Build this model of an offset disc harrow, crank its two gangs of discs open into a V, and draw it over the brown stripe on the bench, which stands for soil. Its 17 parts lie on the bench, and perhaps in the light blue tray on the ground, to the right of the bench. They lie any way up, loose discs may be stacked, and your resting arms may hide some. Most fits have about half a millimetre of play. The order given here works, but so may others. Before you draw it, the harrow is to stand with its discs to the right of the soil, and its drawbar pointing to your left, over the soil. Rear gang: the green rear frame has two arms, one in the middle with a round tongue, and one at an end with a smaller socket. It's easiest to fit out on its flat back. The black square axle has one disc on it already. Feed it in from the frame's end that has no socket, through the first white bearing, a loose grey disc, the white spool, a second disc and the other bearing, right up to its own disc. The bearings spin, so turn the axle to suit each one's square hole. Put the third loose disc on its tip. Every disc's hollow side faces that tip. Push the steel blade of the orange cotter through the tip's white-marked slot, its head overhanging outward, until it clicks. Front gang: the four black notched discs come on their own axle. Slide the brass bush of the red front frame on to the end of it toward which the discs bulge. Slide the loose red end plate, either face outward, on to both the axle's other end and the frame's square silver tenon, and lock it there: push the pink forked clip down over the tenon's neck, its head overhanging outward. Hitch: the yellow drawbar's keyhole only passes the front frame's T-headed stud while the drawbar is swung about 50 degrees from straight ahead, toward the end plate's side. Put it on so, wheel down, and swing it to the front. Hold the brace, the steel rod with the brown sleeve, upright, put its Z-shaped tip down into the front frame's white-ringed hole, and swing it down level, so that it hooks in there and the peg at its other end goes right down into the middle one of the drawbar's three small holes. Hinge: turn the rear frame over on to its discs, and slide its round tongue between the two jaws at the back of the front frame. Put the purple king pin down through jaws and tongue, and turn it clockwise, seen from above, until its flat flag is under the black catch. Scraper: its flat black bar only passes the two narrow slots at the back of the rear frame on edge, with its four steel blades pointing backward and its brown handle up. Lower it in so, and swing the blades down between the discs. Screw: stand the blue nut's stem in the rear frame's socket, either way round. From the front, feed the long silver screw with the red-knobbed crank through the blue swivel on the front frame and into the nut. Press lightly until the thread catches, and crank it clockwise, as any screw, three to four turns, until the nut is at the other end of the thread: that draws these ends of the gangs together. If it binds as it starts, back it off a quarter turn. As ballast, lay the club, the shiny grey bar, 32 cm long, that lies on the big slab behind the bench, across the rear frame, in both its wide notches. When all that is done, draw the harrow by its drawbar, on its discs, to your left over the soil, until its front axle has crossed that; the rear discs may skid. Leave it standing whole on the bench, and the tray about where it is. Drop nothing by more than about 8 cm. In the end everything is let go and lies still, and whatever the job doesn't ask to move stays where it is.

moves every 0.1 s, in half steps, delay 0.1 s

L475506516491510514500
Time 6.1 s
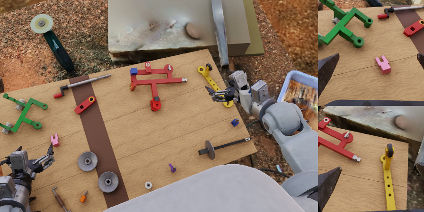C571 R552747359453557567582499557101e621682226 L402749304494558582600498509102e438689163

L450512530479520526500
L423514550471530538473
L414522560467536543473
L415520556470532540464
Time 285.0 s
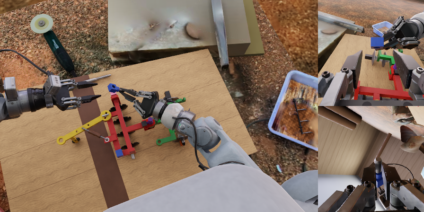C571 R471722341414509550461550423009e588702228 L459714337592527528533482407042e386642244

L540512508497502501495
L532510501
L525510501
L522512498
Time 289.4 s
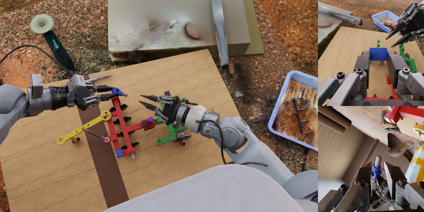C571 R493727334412527538483557420019e607693228 L475719334585546526536487408022e385638244

R634552514507470443500e553470541 L609540398496510552490e493476495
R634550518506472445500 L607540397497512552490e506494517
R632552517507470443506 L603536406498510546490
R633554516507468443506e547464562 L599536411498510544490
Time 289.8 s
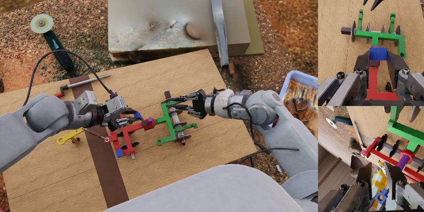C571 R518739334423561519527558423020e621685239 L494731316562576521535497406022e386634247

R634554514506468445509e533470555 L571546430498508533490
R634552518506470445506 L554552448497508520490
R635554516507470443509 L526552471497502514490
R631554510504470444506 L517538483499502508490e528492545
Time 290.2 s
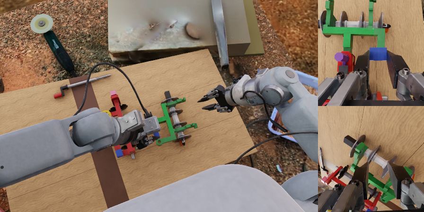C571 R541749335446584508561545435029e628678250 L504739306548586517531502405022e392637258

R629554508504470444508 L504520495e518468537
R631552510504468444506 L497506503
R629552508504468444509e525446558 L495500507
R631552509504468444506e521446557 L498498506e508470518
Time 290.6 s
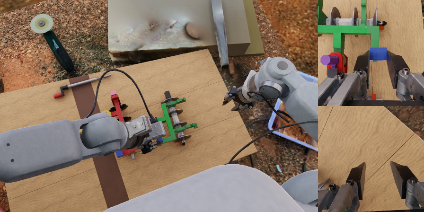C571 R570763336488599502590512457039e633670262 L505743303546587516530502405022e395634264

R632554507504468444508 L498498506e512462524
R629554503504468444506 L495500507
R629554503504470444508e495492530 L496500505
R627554503503470446506e493494531 L499500504e509474516
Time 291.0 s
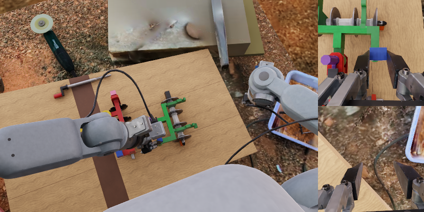C571 R596774337527596508595475480047e634666269 L505743303545588516530502405022e397630267

R629550503503470446508 L500498506e514468520
R623550501503472448505 L495500507
R606546497502476454500 L496500505
R597538498502480460500e484516515 L499498504
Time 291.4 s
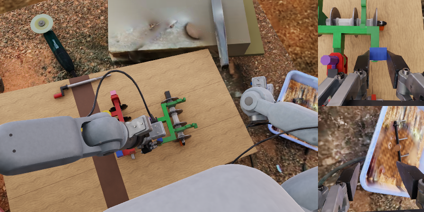C571 R621783338557580521582442498054e631668272 L505743303545588516530502405022e399626269

R591534502501482462500e483516517 L500498506e511474515
R592534505501480462500 L500498504e515470518
R556522499502490477500 L496500505
R526508495501500492500 L496500505
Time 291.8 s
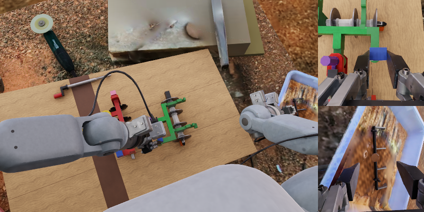C571 R635789338569566529567426507054e628672274 L506743304546587516530502405022e400624271

R509498505 L499498504
R507498505 L500498504
R505498504 L500498504
R505498504 L500498504
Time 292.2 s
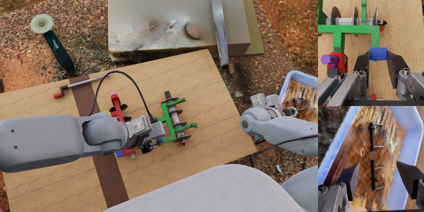C571 R636790338571564529566425507054e628672274 L505743304545588517530502405022e400623271

R505498504 L500498504
R505498504 L500498504
R503498503 L500498504
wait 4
L499504502
L497510501501498498490
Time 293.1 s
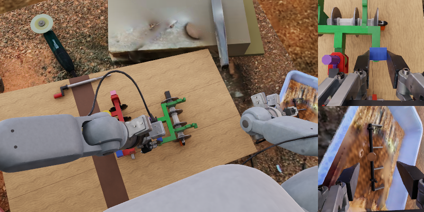C571 R637789338571564529566425506054e628672274 L505743304546587517531503405022e400624271

L498516499
L496520494
L497518497e511498511
L500518496e512496513
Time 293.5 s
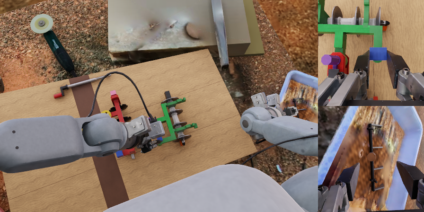C571 R637789338571564529566425506054e628672274 L506746304547587518531503405022e400625271

L496512499
L494508498
L496504499
L497504497
